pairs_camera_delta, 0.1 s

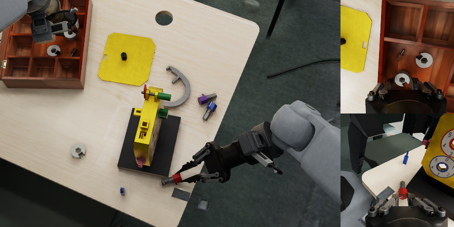R 22 145 1020, -78 39 49, -35 -92 19, 19. L -262 -210 1164, 7 13 99, -98 17 5, 34. Camera 1015, 0 -39 -92

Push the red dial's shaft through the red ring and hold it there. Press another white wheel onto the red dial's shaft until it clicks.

R: position x=+1 y=-11 z=-20 rotation rx=+1.9 ry=-0.3 rz=+0.2 grip=-19 | L: position x=+2 y=-12 z=-25 rotation rx=+0.1 ry=+0.3 rz=-0.1 grip=-34
